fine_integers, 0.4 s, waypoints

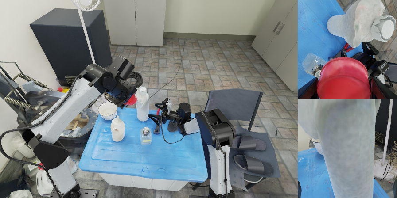R 437 -30 108, 35 93 -6, 93 -35 -9, 97. L 339 87 304, 49 -21 -85, 64 -57 51, 55. Camera -126 -17 791, 69 2 -72, 5 -100 2
43664,-3024,10754,-15519,-9745,-13665,9700,33950,8723,30421,24129,11535,5105,5464

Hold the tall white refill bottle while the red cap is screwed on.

43638,-3124,9664,-15736,-9677,-13518,9820,34019,8532,29336,24169,13459,3008,1394
